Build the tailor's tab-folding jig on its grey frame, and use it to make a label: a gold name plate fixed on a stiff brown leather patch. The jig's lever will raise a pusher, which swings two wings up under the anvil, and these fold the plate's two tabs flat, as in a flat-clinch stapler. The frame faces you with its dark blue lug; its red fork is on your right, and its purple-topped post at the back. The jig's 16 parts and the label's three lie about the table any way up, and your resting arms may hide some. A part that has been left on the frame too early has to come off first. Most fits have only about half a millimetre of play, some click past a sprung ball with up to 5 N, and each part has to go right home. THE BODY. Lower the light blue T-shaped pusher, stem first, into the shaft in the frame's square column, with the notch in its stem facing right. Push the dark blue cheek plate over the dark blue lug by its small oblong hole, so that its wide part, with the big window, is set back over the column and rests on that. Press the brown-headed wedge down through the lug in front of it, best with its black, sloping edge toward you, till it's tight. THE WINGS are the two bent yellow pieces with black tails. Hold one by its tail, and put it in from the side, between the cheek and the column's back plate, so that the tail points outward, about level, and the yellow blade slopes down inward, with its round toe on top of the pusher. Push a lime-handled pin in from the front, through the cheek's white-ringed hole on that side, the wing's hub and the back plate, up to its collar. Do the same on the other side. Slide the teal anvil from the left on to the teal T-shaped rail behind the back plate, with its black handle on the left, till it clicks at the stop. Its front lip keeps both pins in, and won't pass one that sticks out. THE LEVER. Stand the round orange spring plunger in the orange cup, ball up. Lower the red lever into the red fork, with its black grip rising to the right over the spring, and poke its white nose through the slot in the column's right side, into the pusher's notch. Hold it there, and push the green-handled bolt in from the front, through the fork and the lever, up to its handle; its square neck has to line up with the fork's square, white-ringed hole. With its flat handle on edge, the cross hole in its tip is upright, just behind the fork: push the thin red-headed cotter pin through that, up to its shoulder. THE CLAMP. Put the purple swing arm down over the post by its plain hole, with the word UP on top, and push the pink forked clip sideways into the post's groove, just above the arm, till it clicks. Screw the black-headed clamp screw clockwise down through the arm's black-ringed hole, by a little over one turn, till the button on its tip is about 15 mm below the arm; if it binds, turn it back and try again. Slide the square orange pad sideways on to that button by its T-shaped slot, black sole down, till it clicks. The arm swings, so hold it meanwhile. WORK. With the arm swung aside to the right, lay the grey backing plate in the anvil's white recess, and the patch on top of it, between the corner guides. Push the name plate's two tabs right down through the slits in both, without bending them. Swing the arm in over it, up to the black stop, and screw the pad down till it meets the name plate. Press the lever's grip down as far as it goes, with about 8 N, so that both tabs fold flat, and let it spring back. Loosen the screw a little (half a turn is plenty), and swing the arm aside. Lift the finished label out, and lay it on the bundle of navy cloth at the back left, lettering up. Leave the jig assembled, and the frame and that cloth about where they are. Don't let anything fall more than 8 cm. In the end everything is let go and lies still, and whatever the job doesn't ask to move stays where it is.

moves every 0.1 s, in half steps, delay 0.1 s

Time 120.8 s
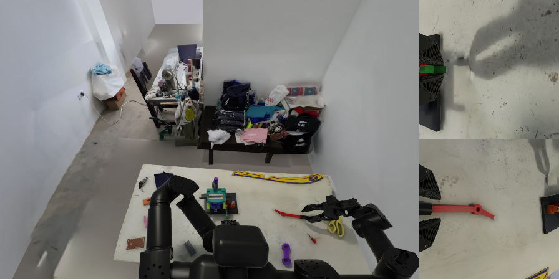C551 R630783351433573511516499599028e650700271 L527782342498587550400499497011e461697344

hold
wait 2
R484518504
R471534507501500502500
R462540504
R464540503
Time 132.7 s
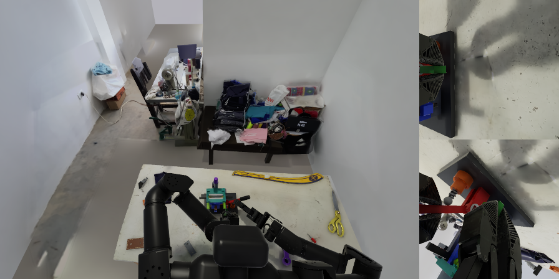C551 R538773367442541570443418500012e643722272 L527782352498586550400499498011e456693344

L500496516
L500498516e486506498
L499498518e486508498
L501498519
L500498516
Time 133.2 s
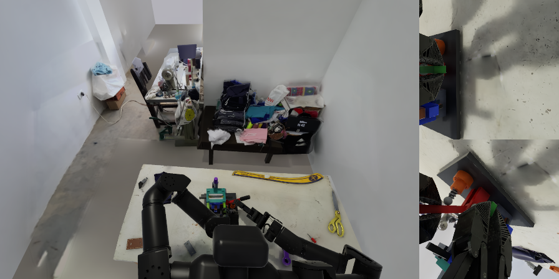C551 R538773367442541570443418500012e643722272 L527782356499586551400499498011e454693344

L501498513
L500498506
L500498506
L500498506
L500498506
L500498506
L500498506
L500498506
R500500500500500500514 L499498504502500499514
R500500500500500500511 L499500502500500500511
R500500500500500500509 L500500500500500500508
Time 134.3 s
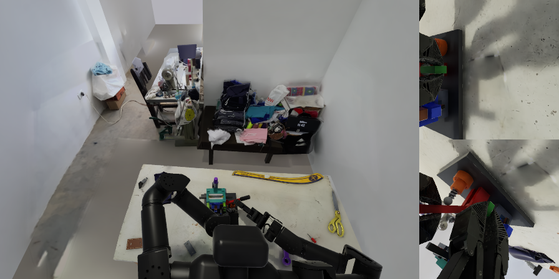C551 R538773367442541570443418500016e643722272 L527782357499586551400500498015e453693344

hold
R510492486 L501484488
R519486474 L501472480
R544476460492504506500 L494454467
R565468451486510513500 L483442456504502501500
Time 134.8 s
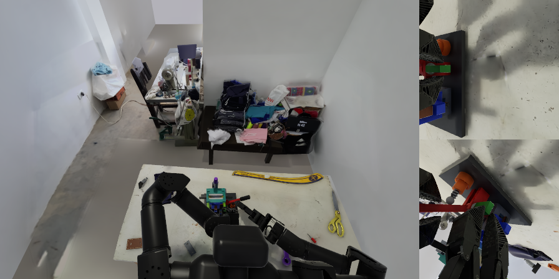C551 R540771363441541570444417501022e645716269 L526778355498586551400499497020e452691343

R589478439471518521500 L449436451508508502500
R601496428457522530500 L421440447510514501500
R608514422451528522500 L441422473506512491500
R608526416448530515500 L478404498501512480500e390430453
R602532414448532515500 L524396540507504473500e420446459
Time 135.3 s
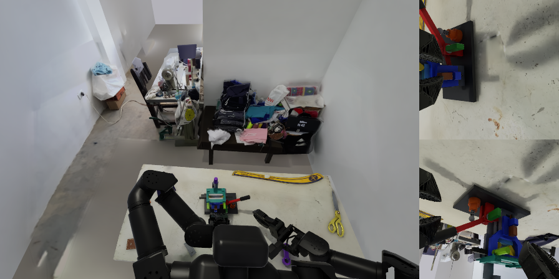C551 R562769346444551566469414540022e651683260 L515761346506583555400503505020e440681340

R609536420449536513500 L550402561509498474500
R615532430448540515500e468398487 L557416580517494478500
R624532441448544515500e469416492 L549424592523490484500
R632530451452548516500 L527472582519490507500
R636526458455554521500 L509510575515488527500e574490526
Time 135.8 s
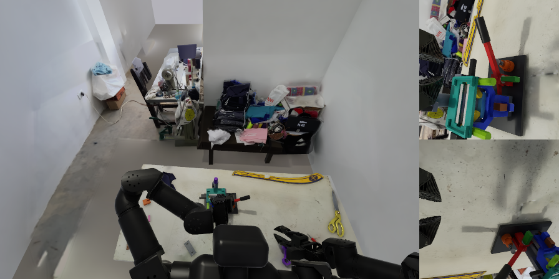C551 R589777326454571554506442582022e645658256 L525741364516574565402519503020e434672336

R641520470462556525500 L496530546504492530500e561492519
R643516479470556525500 L490538520493498525500
R644514481476554527500 L492520508496500514500
R640510482479552530500 L499504502
R627512477484546529500
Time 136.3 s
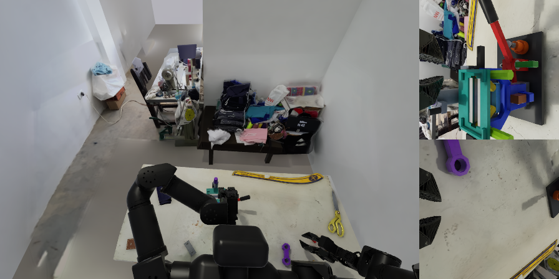C551 R623780320460575552559477577022e644655254 L524745373500574567400501498020e445670339

R612514470488540528500 Le509484498
R578518472492530523500 Le509480496
R552518477493520517500
R522510489497510510500
R507506496
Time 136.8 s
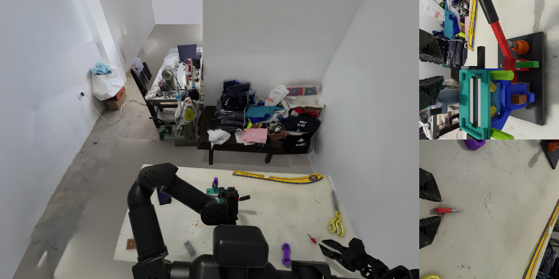C551 R643782315460571558581499558022e647662253 L524745373499574568400501498020e446668339

hold
hold
hold
hold
hold
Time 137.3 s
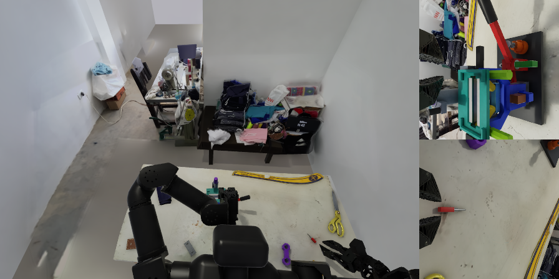C551 R644783315460571558582499558022e648664253 L524746373499574567400500499020e446668339

hold
R492516512
R485532525502500501500
R477536531
R479534532
R483522524
R489512518
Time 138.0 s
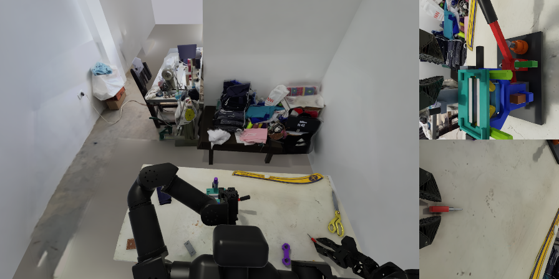C551 R640790320460571558582499558022e649669254 L524746373499574567400501499020e446668339

R495506509
R496504507
R499502504500500500478
R499500502500500500478
R501500502500500500486
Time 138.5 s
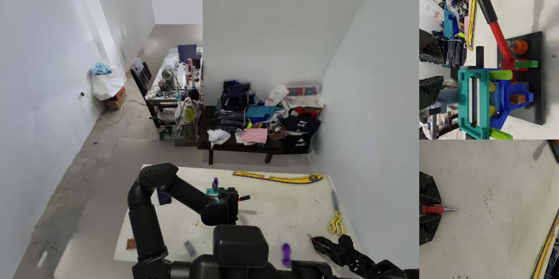C551 R639792322460570558582499558012e650671255 L524746373499574567400501499020e446668339

R501500502500500500493
R499500502500500500493
R500500500500500500493
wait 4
R501468496505496497493
R500436492510492494493
R499404479530478481493
R494388467549464472493
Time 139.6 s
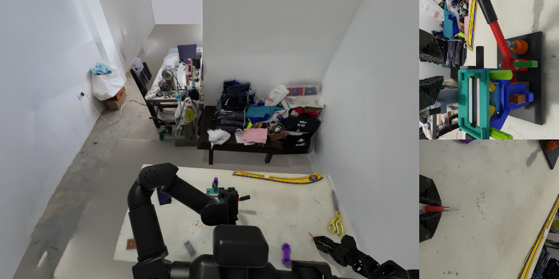C551 R638783321458567561577491563009e648666253 L524746373499574567400501499020e446668339

R482392474553460473493
R470392496554456475493
R453394520557452480493
R447400533559452483493
R437406549561452488493
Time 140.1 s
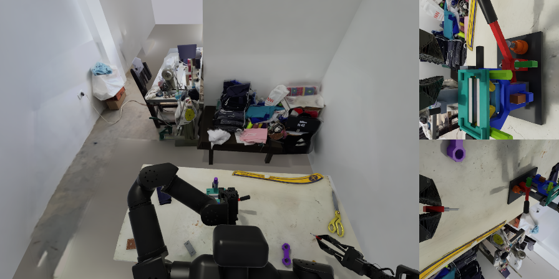C551 R628756317442545568541444572009e646664245 L524746373499574567400501499020e446668339

R430410560563452488493
R421418568563450490493
R416422570563448490493
R413432576563450490493
R410438577565450491493
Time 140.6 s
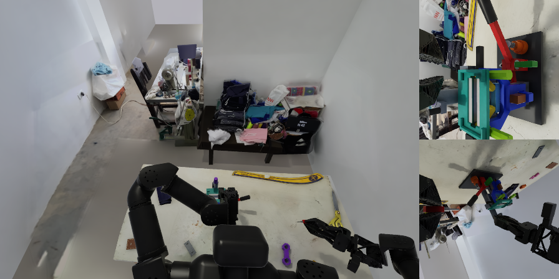C551 R608738330417520552505410542009e649678246 L524746373499574567400501499020e446668339

R409450577565450491493
R406456578563450488493
R405468576561450488493
R405476576562450486493
R403492573560452485493
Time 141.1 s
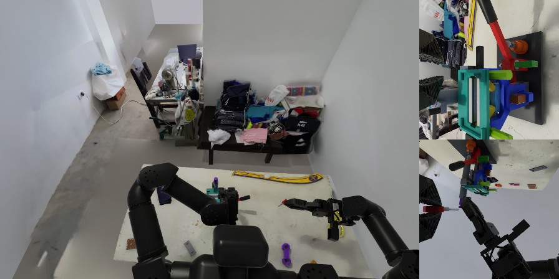C551 R586730349402511518487402485009e651690270 L524746373499574567400501499020e446668339

R404498571560452485493
R407512568559452483493
R407518568559452481493e444530613
R409532560557450480493e436530607
R406542555556450484493
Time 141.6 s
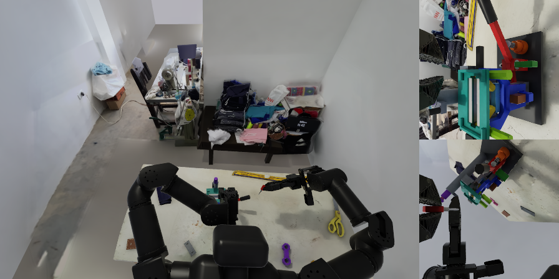C551 R565734367405529485490429430009e640696299 L524746373499574567400501499020e446668339

R409560546554450484493
R414568541554450484493
R418580527552448485493
R419588515551446487493
R428590497546448492493e436516543
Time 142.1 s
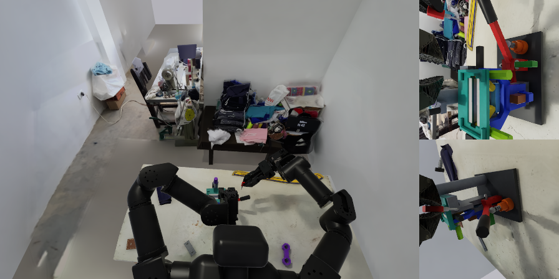C551 R544751379424556467522474406009e622702319 L524746373499574567400501499020e446668339

R438590483541452495493e448516529
R461572483531466494493
R470548481521476498493
R476530481509488498493
R477516479
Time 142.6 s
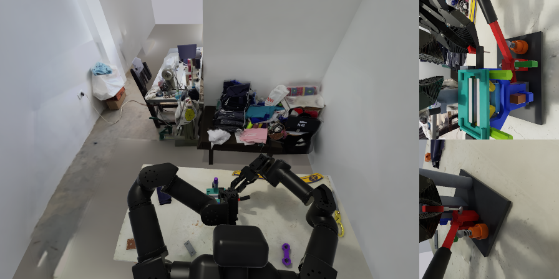C551 R532768376438570463552501414009e612705325 L524746373499574567400500499020e446668339

R476512481e501488502
R478512482e501486504
R491506489
R497500497
hold
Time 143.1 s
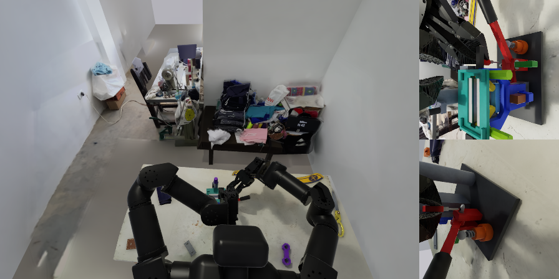C551 R527770372439570462553500415009e611704326 L524746373499574567400500499020e446668339

hold
R497502497502498499493
R493504496504496495493
R491504494504494495493
R491502494505492495493
R495502496503496497493
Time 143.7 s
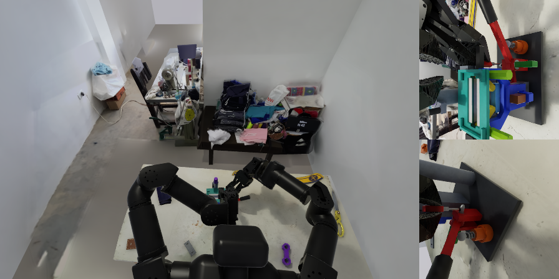C551 R526771372442572462555501417009e611703327 L524746373499574567400500499020e446668339

R497498497e497488503
hold
hold
hold
hold
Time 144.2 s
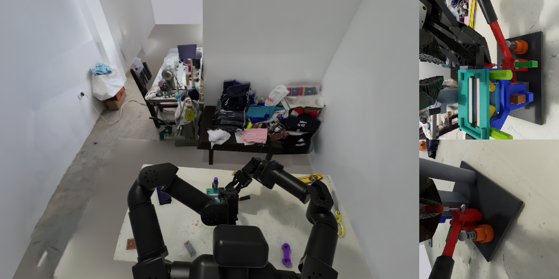C551 R526771371443573462556501417009e610702327 L524746373499574567400500499020e446668339

hold
R502502501498502501493
R501502502495504505493
R501508502497504503493
R502512501
R501512498
R501512498
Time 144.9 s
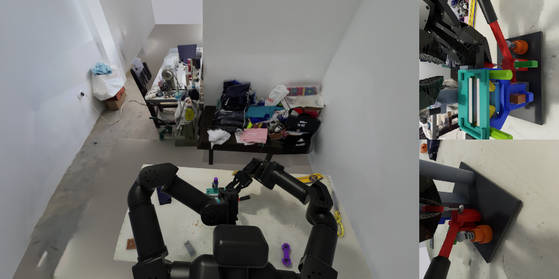C551 R526772372441571462555501416009e610703327 L524746373499574567400500499020e446668339

R500512500e495494505
R500514500e492492506
R501512502
R499508502
R498508501
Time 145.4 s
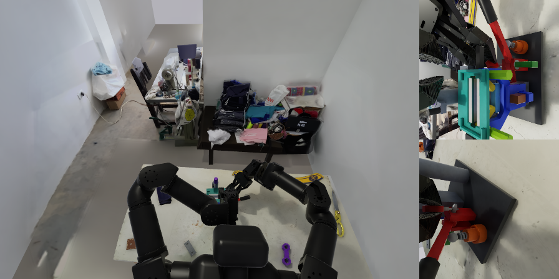C551 R526774371441571462554501416009e609702327 L524746373499574567400500499020e446668339

R500512500
R500514500
R500512500
R498508499
R500500500
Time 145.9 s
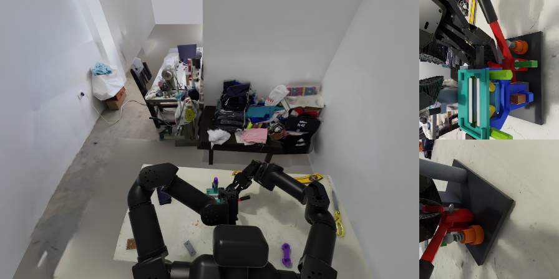C551 R526776371441571462555501416009e609703327 L524746373499574567400500499020e446668339

hold
hold
hold
R500500500500500500514 L484488489490490485500
R500500500500500500507 L471476478477480469500
L467476476470472452500
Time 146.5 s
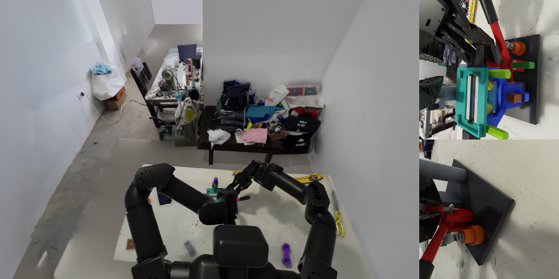C551 R526776371441571462554501416012e609703327 L522744371501578563400507493020e440670337

L471484478464466442500
R511486507 L465496478461464439500
R521474514 L464502482461464439500
R531446531502512507535 L457508482460464441500
R534424542501524513535 L455508483462464442500
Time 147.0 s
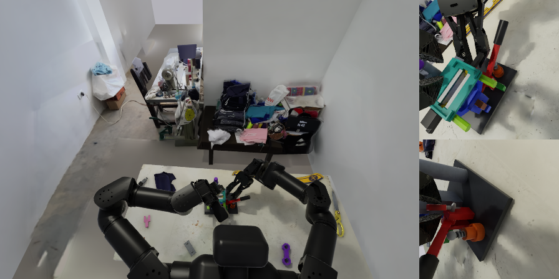C551 R528773373440571463554501416019e611702326 L513743365530587538423546456020e412683322

R544414543499546518527e585458453 L449508482462464442500
R546414537499566525511e610460422 L443508482460462441500
R571436521496572522500 L436508485460460443500
R580450510492572521500 L428508484461460446500
R590468496491572516500 L422508481460458448500
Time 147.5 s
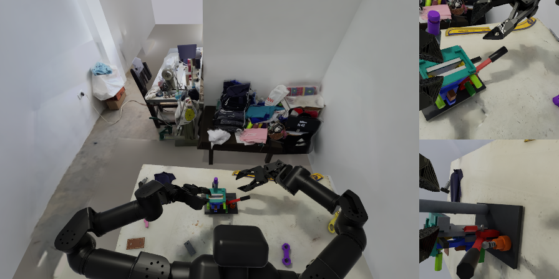C551 R539754383418557500503504400050e633694309 L502744359566571524472553420020e392691290

R595480485488572513500 L416512475458458447500
R601496472485572510500 L410516471461456446500
R603502464483574508500 L402522471461454446500e505454400
R607514444478572504500 L408536471465456453500e508456434
R606522431474570503500 L413554470469458461500
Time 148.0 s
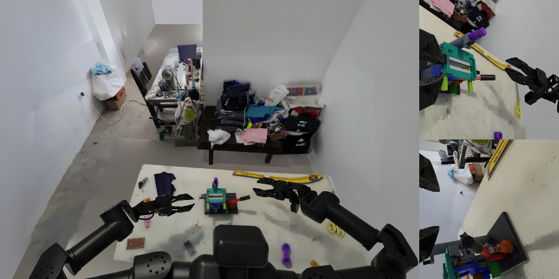C551 R564751378429552548439490421050e650690277 L482744352585540534527523406020e389685261

R599530417471566498500 L437546472475470468500
R593538403468560495500 L451542481482478476500
R577538394466554495500 L476522489491488487500
R567540390467548493500e484462413 L489516493494496498500
R554542384465540491500e480454428 L496502499
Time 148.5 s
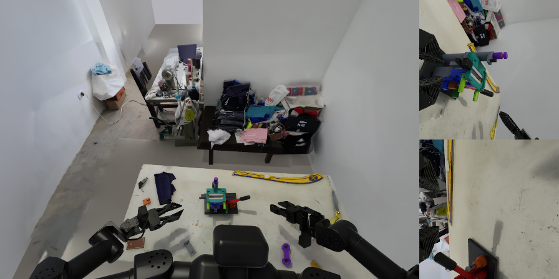C551 R587760355464570562407477472050e650685248 L470751348584527546548500412020e389683256

R549550374462534488500
R537550373462530486500
R532548376465526484500
R523552386465522484500
R520554398465520482500e503480513
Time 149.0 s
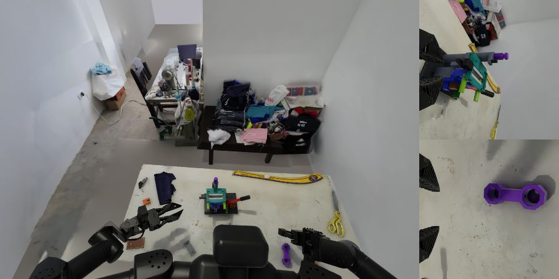C551 R599772324491590542401487507050e647677235 L470752347584527547548500412020e389682256

R510546426475512485500e509490529
R503540443478508488500
R500522469487504494500
R494508490
hold
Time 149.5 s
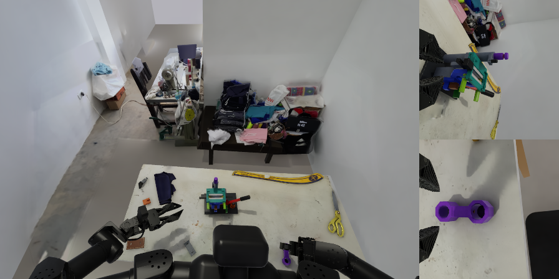C551 R602781310505596526402500518050e648677240 L470752347584527547548500412020e389682256

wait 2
R496520505
R495540511
R495548509
R498548506
R499534504
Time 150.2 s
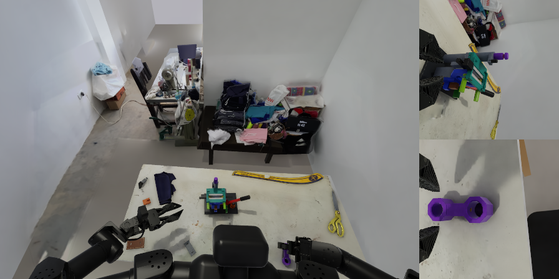C551 R602788312505596526402500518050e650680245 L470752347584527547548500412020e389682256

R498522501
R499512504
R499510502
R500506500500498500460
R500502500500498500460
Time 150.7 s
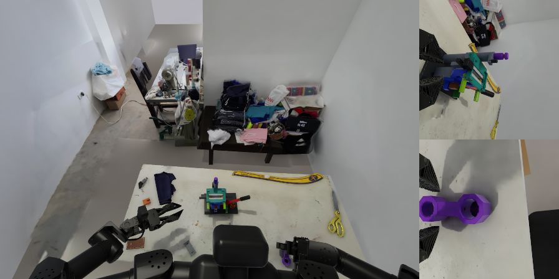C551 R601793313505597526401500517046e651683248 L470752347584527547548500412020e389682256

R500500500500500500460
R502500501500500500468
R502500501500500500468
R499500502502500501467
hold
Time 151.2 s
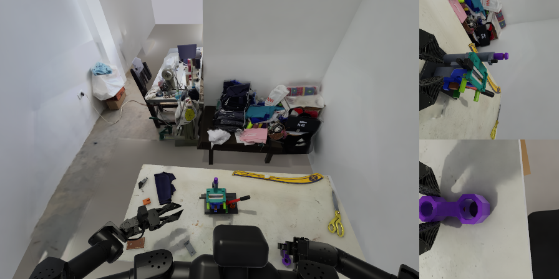C551 R601793313504597526401500516034e651682248 L470752347584527547548500412020e389683256

hold
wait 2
R494470498498502506490 L535498487515508500509
R490440499496504514490 L569496473527516499509
R452430530492510537490 L600498459543528495507
R415436552486518558490 L613496450559536495500
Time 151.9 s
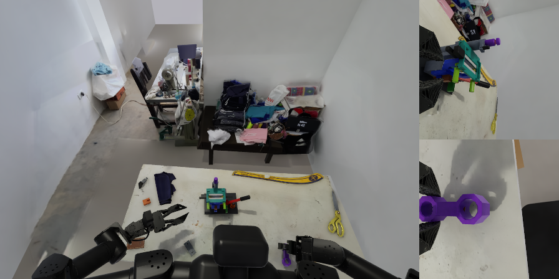C551 R597786311494598521402490520034e650680246 L480751344588520543541514410027e389686261

R402442569485516562490 L611498450563540497500
R395448567483514564490 L605496456563540497500
R389448563480510565490 L598494469559536497500
R387448556478506566490 L590494475554534498500
R385448549475504568490 L572494488540524498500
